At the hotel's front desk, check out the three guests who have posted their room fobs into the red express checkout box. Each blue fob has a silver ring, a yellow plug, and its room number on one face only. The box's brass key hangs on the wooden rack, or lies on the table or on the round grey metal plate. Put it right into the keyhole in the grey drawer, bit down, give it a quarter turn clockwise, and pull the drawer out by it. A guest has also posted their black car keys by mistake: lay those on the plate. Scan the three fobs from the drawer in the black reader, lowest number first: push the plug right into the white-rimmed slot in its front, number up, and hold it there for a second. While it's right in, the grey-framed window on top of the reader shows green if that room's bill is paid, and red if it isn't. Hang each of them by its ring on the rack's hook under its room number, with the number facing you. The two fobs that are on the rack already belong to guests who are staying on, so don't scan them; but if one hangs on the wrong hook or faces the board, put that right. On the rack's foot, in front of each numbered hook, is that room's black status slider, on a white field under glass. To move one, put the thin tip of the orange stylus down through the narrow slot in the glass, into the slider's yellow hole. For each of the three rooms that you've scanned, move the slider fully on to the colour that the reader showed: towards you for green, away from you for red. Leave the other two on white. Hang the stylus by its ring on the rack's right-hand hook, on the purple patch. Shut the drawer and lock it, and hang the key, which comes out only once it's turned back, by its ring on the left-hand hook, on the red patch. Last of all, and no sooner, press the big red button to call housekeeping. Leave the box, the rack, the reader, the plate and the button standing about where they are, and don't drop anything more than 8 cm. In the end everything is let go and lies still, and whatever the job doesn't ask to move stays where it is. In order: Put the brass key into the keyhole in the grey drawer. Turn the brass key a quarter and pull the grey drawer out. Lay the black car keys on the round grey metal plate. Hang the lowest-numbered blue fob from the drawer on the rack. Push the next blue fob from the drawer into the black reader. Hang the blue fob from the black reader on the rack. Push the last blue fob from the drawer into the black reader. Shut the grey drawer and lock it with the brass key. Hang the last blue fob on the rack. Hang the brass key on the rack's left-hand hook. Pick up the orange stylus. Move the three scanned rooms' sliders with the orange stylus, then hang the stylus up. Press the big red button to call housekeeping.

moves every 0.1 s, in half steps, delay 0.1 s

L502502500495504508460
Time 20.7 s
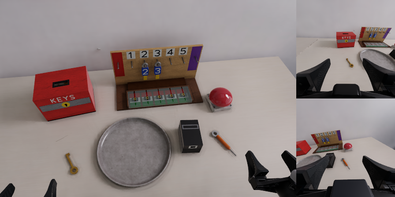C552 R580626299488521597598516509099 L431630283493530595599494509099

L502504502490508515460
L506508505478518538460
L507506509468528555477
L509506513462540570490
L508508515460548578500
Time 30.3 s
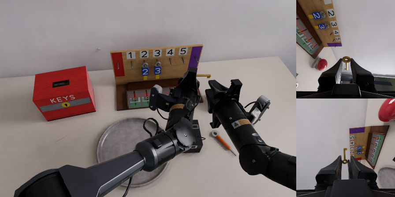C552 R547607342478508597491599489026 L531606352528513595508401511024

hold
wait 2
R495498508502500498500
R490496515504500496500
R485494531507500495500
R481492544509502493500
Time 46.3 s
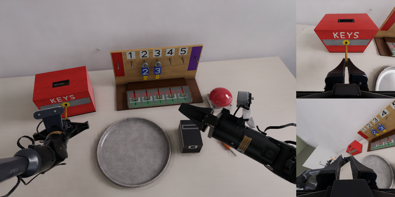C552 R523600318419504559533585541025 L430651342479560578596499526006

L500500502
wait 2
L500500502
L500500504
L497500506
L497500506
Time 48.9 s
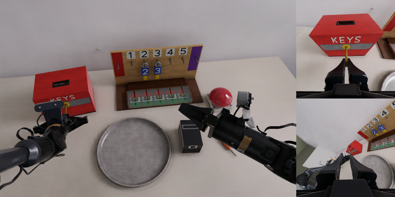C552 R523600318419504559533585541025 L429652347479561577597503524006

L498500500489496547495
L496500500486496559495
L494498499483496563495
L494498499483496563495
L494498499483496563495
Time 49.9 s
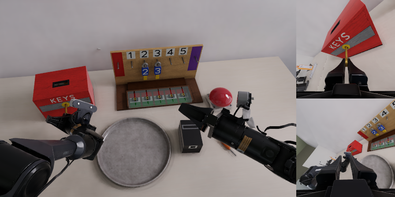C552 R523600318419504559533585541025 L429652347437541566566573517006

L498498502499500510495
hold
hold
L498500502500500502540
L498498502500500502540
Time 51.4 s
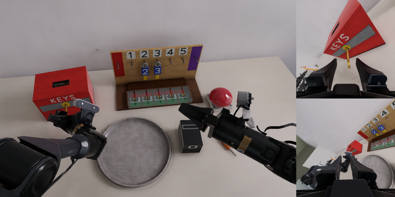C552 R523600318419504559533585541025 L429652348435538566563576517057

L500504498509502475500
L504508502521504450500
L505506507531508431500
L509506509539510416500
L511506509542514410500
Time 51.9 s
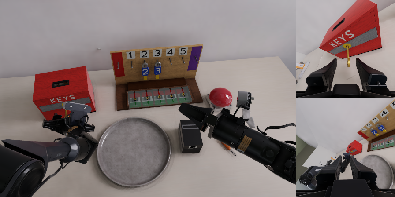C552 R523600318419504559533585541025 L428653347450547573583548526057

L515504508540516406500
L515502506538518403500
L518498504534518403500
L518494504530520403500
L515488506530518407500
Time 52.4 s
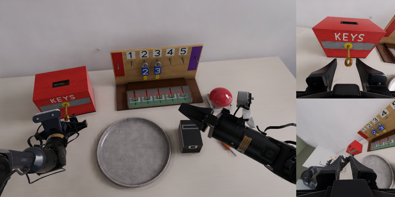C552 R523600318419504559533585541025 L427654347489546588595478524057

L514490503527518410500
L514494501519516432500
L512494499515512451500
L508496499508508477500
L504496498505504490500
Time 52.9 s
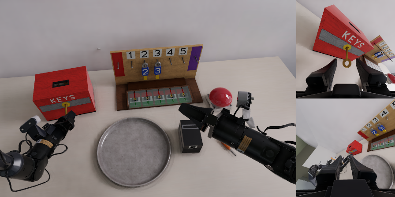C552 R523600318419504559533585541025 L429654348515533593574434511057

hold
hold
hold
hold
hold
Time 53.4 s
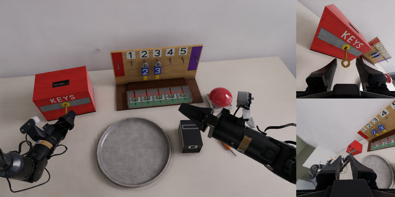C552 R523600318419504559533585541025 L429653348515532594573433511057

hold
hold
L500500500500500502460
L500500500500500502460
L500500500500500502460
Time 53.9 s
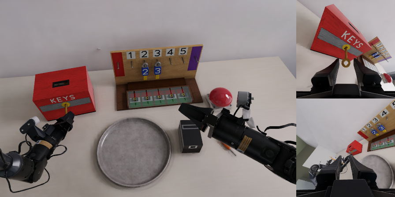C552 R523600318419504559533585541025 L429653347515532594574434510025

L500500500500500500476
L500500500500500500476
L500500500500500500476
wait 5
L500498500498500502490
L500496500487500511490
L500492500476498520490
L496492500468496533490
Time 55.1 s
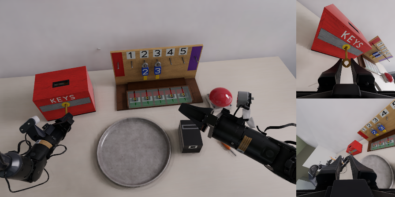C552 R523600318419504559533585541025 L429653347514537592577438513025

L496492500467494543490
L496496500472494553490
L496498500478494558490
L494498499480496560490
L494500499482496560490
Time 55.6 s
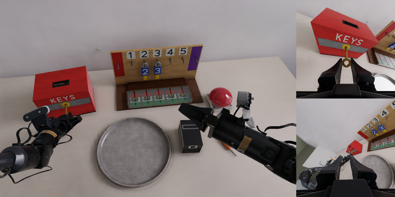C552 R523600318419504559533585541025 L429652347494554584594474523025

L494498499482496560490
L494498499482496558490
L494498501485496551490
L496498502487496545490
L496498502493496527490
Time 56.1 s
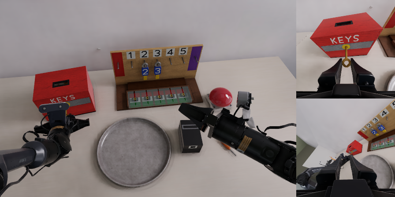C552 R523600318419504559533585541025 L429652347471557577596517523025

L496498504497496514490
L500498502502498496490
L502498502505498486490
L502498496506496483490
L505498490504498482490
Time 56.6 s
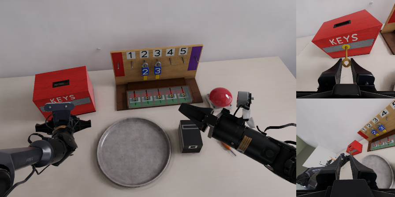C552 R523600318419504559533585541025 L429652347469556577595520523025

L505498486504498484490
L505498486501498488490
L503498490501498490490
L503498494501498492490
L502498496501498494490
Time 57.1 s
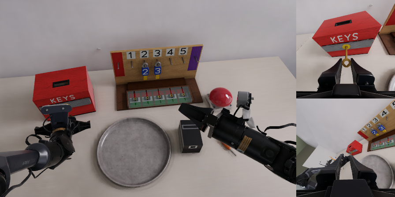C552 R523600318419504559533585541025 L429652345472556578596515524025

hold
hold
hold
hold
hold
hold
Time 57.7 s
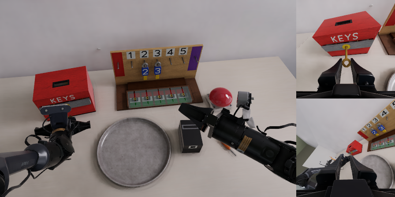C552 R523600318419504559533585541025 L429652345472557578596514524025

hold
hold
L503500488
L507502475
L513502449
L515502431500500498490
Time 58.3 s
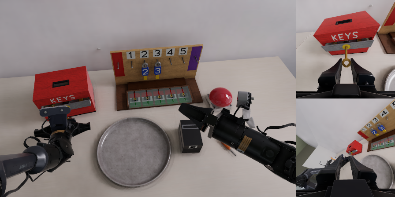C552 R523600318419504559533585541025 L430652341473557577596513524025

L518504421
L520504420
L520504422502498498490
L518504425
L514502441
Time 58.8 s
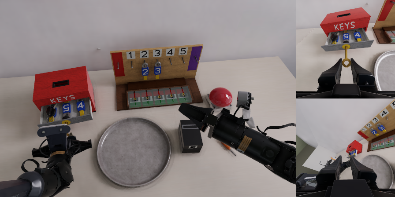C552 R523600318419504559533585541025 L435652324474557578596511524025

L511502455502498498490
L505502470
L504500478
L501500488
L499500494
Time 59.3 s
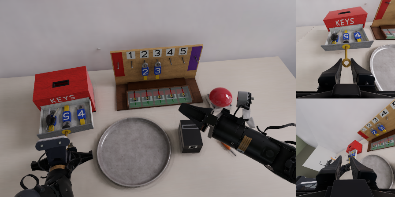C552 R523600318419504559533585541025 L436652318475557578596509525025

hold
hold
L498500498500500500526
L498500498500500500526
L498500498500500500520
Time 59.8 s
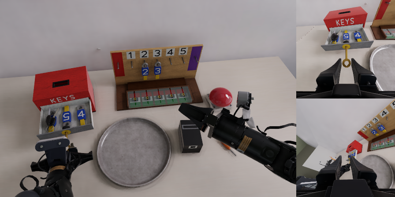C552 R523600318419504559533585541025 L436652317474557578596509525047

hold
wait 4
L500496502
L502480498
L503466494
L505448490
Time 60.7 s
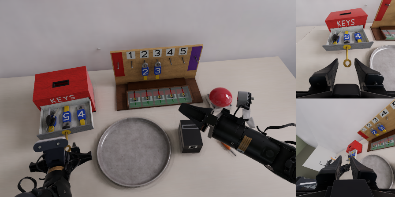C552 R523600318419504559533585541025 L436649317474556579596509526049

L511436487
L530434505499510494500
L544436525501516488500
L570444564504530476500
L589446594505540468500
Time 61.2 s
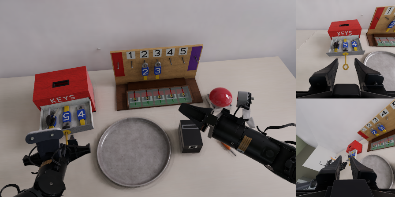C552 R523600318419504559533585541025 L441635320481556581598502521049

L584460605495546467500
L571474606485550472500
L518504580465542486500
L474524560452534497500
L413548523441514510500
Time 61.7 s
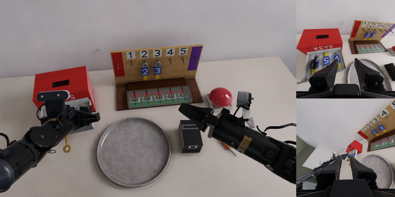C552 R523600318419504559533585541025 L450629341514564575599484495049

L371558499434500519500
L355554479437486522500
L354544469443480524500
L391532468460482520500
L420522474470486515500
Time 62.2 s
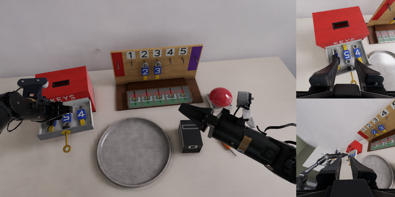C552 R523600318419504559533585541025 L423638340500589546600497506049

L457514483483492508500
L481510490490496503500
L492506495494498501500
L494506495
L494506497
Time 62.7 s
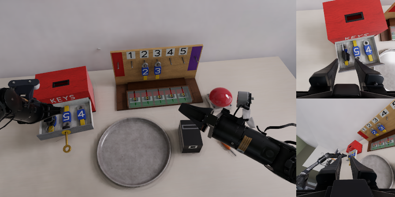C552 R523600318419504559533585541025 L419639338495591541600501510049

L496506498
L496504498
L496502498
hold
hold
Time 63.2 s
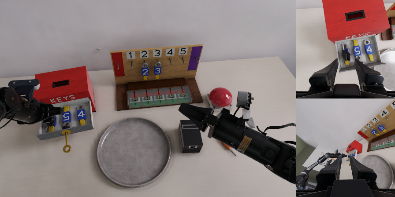C552 R523600318419504559533585541025 L418639338495592539600501510049

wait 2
L499514506500504500500
L499526510
L500544520502506500500
L501554530504506498500
L501548526
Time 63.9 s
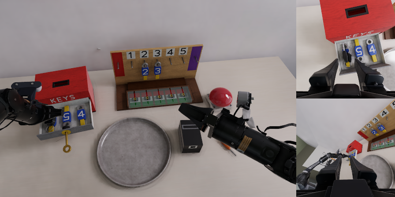C552 R523600318419504559533585541025 L417645340496592538600502507049

L502534518
L503516510
L503506506
L504504504
L504504502
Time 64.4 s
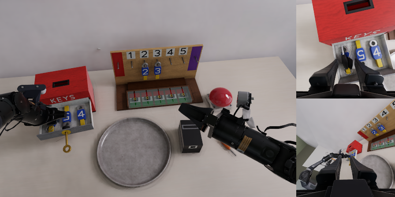C552 R523600318419504559533585541025 L417649342496592539600501506049

L504502502
L504502502
hold
hold
hold
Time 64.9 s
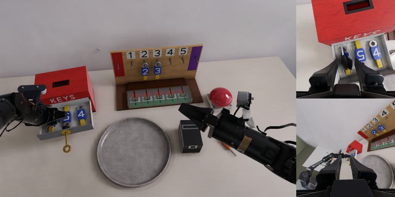C552 R523600318419504559533585541025 L418650342497592540600501506049

hold
hold
L500500500500500500460
L500500500500500500460
L500500500500500500466
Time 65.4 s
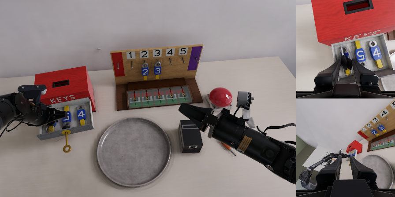C552 R523600318419504559533585541025 L418650342497592540600501506035

L500500500500500500466
L500500500500500500466
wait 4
L500494498
L500486496
L503468492
L505452488
L506434481
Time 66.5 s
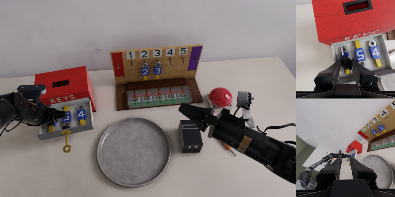C552 R523600318419504559533585541025 L418647342497592539600500506034

L504424476
L511426475500502502490
L517432474500506502490
L550456483500522504490
L579476494502538504490
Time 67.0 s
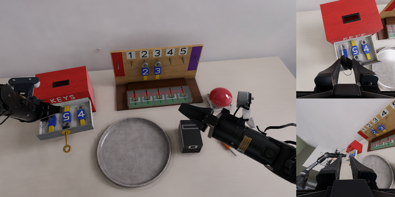C552 R523600318419504559533585541025 L421635338499592540600500503034

L621498501501562506490
L647510501504574504490
L664520493504582504490
L668528489506584503490
L662542475504578502490
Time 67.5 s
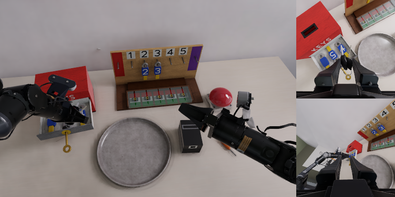C552 R523600318419504559533585541025 L451637337516591538589503454034

L657552464502574500490
L644568449498566500490
L635578440496560500490
L613582437496550500490
L595580442496544500490
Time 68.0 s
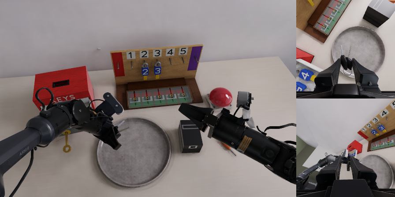C552 R523600318419504559533585541025 L481652325532591525557502418034

L562574460498530500490
L537570478500518500490
L517558492500506500490
L508546497
L504530500
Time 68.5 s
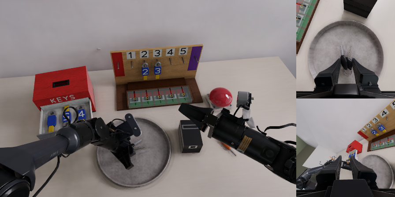C552 R523600318419504559533585541025 L489666320535592519546501411034

L504518498
L504510496
L504504496
L502502496
L502502496
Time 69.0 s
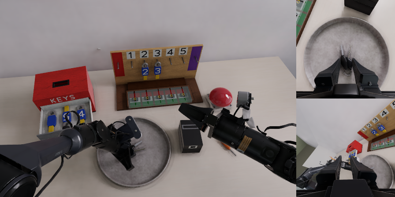C552 R523600318419504559533585541025 L489668320535592520546501411034

L502502496
L502502496
L502500496
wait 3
L500500498500502500520
L500500498500500500520
L500500498500500500517
hold
hold
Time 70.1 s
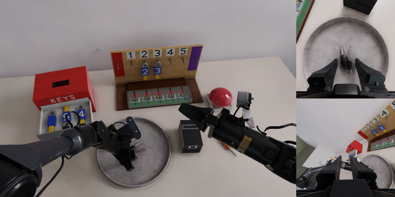C552 R523600318419504559533585541025 L489669320535592519546501411054

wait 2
L500498500
L500496500
L500478500
L500460500
L496436504500498500500
L493418507500496500500
L465414527502478502500
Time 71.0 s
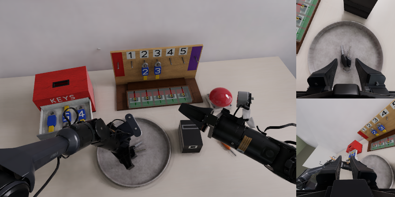C552 R523600318419504559533585541025 L490661320535591520547501412054

L437416544502460504500
L399420564504436504500
L373418575506420505500
L356428571508408503500
L348436565508402501500
